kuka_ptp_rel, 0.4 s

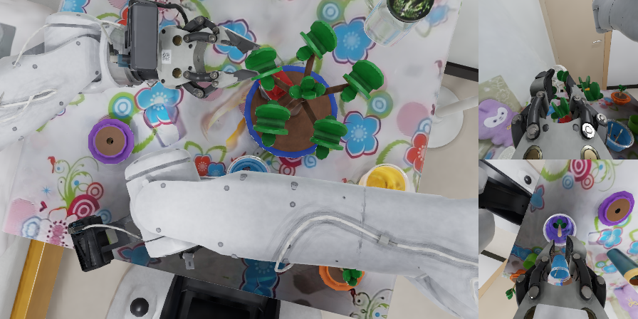R joints -6 -98 -15 -85 -20 -26 63, 219 173 122, -14 20 -97, 83 56 0, 20. L joints 39 -46 -20 -73 66 -35 61, 435 80 304, 13 -95 28, -96 -20 -22, 20. Camera 281 65 849, 6 0 -100, 24 -97 2

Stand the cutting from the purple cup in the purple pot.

R: PTP_REL {A1 -0.34, A2 0.16, A3 -0.06, A4 0.28, A5 -0.29, A6 -0.30, A7 -0.68}
R: GRIP(19.7)
L: GRIP(21.1)
